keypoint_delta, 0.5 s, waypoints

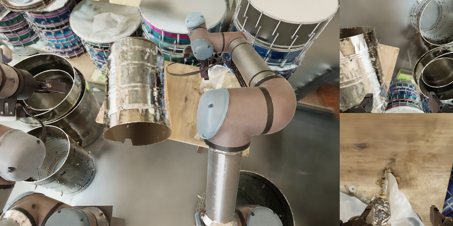R 204 819 686, 33 94 -8, 24 0 97, 88. L -366 521 366, 1 87 49, -100 1 0, 87. Camera 954, 1 88 48, 100 -1 0

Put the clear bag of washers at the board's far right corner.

R517544496509499538491499459 L500500500495500500504500500
